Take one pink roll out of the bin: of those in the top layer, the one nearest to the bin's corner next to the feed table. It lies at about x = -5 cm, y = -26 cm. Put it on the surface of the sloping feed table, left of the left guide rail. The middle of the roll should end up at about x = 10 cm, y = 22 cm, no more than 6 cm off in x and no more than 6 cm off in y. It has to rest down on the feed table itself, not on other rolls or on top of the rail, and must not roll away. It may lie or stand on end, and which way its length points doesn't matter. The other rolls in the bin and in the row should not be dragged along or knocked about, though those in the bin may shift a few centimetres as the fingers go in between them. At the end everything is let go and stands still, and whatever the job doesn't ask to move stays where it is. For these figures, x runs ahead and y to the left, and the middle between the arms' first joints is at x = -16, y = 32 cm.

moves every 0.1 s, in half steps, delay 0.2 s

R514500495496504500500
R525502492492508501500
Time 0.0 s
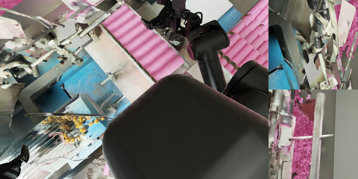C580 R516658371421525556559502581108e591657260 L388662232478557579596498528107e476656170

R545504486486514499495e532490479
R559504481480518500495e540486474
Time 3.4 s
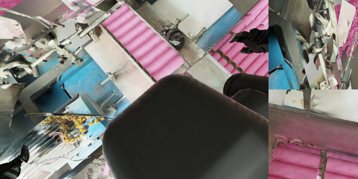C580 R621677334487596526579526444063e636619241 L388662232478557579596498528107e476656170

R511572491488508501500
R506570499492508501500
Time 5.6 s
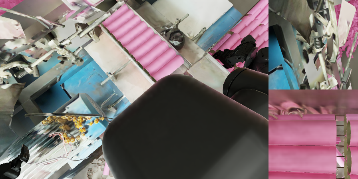C580 R623730332490599510568514428063e628635255 L388662232478557579596498528107e476656170

hold
hold
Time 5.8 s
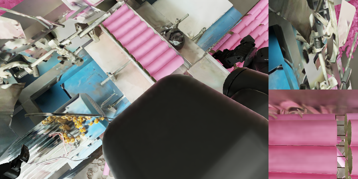C580 R623731332490599510568514428063e628635256 L388662232478557579596498528107e476656170

R501522512500500498494
R502542524500500498494
R501556530500500500495
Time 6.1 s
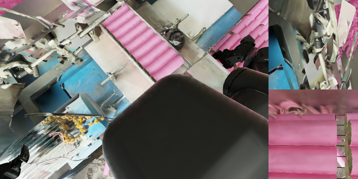C580 R623731333490599510568514428063e628635257 L388662232478557579596498528107e476656170

R501560534
R501562532
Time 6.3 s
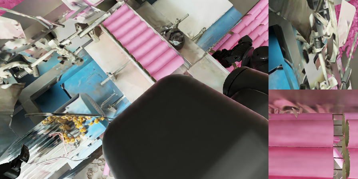C580 R624736335491599510568513428058e627637261 L388662232478557579596498528107e476656170

R501556530
R500538518
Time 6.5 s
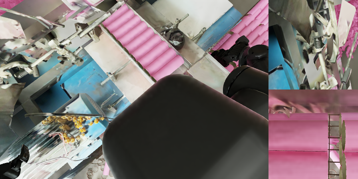C580 R624742338491599510568514428058e625638266 L388662232478557579596498528107e476656170

R499532510
R501532506
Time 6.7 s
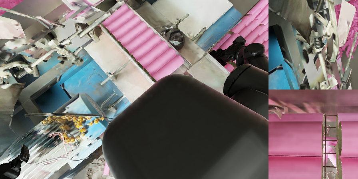C580 R624747340491599510568514428058e623639272 L388662232478557579596498528107e476656170

R500530504
R500518504
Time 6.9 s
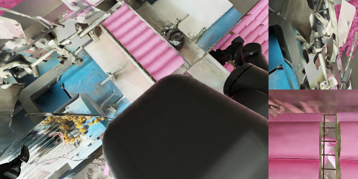C580 R624751341491599510568514428058e622640275 L388662232478557579596498528107e476656170

R500516500
R502518498
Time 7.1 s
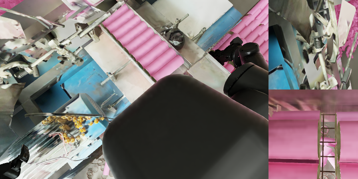C580 R624753342490599510568514428057e620641277 L388662232478557579596498528107e476656170

R502518498
R500516498
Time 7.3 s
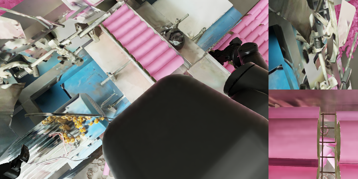C580 R624755342491599510568514428057e619641279 L388662232478557579596498528107e476656170

R500516498
R500516498
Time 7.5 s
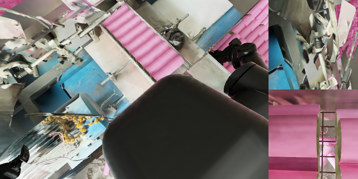C580 R624756342491599510568514428057e619641280 L388662232478557579596498528107e476656170

R500512498
R500506498500500500493
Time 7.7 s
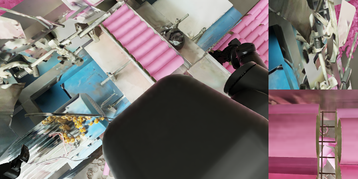C580 R624758342491599510568514428057e618641281 L388662232478557579596498528107e476656170

R500502498500500500493
R500502500502500500486
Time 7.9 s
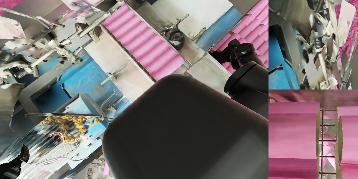C580 R624759342491599510568513428057e617642282 L388662232478557579596498528107e476656170

R498502500502500500486
R496500500500500500486
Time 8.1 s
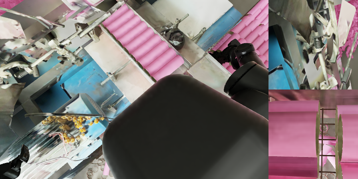C580 R625759342491599510568513428052e617642282 L388662232478557579596498528107e476656170

R496500500500500500486
R496502502500500502486
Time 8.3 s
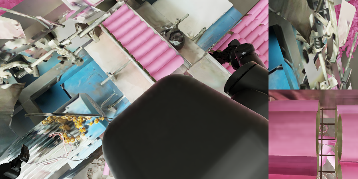C580 R625759342491599510568513428049e617642282 L388662232478557579596498528107e476656170

R496502502500500502493
R496500502500500500493
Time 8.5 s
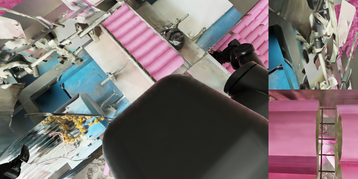C580 R625759342492599510568513428048e617642282 L388662232478557579596498528107e476656170

R496500500502500500493
hold
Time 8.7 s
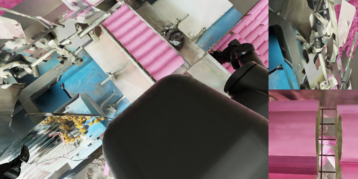C580 R625759342491599510568513428048e617642282 L388662232478557579596498528107e476656170

hold
hold
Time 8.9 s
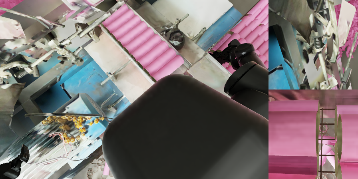C580 R625759342492599510568513428048e617642282 L388662232478557579596498528107e476656170

hold
hold
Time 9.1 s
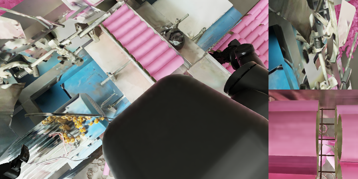C580 R625759342492599511568513428048e617642282 L388662232478557579596498528107e476656170

hold
R500478500
R502454498
R514422495
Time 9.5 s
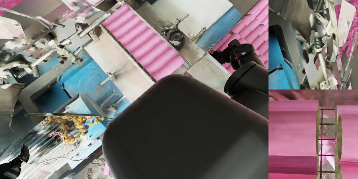C580 R624758342491599511568514428048e618641281 L388662232478557579596498528107e476656170

R519404490
R521392490
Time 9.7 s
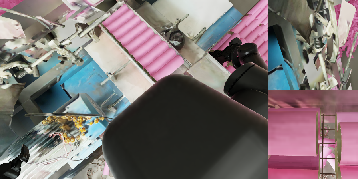C580 R624752342490599511568514428048e621640277 L388662232478557579596498528107e476656170

R521390490
R521390490
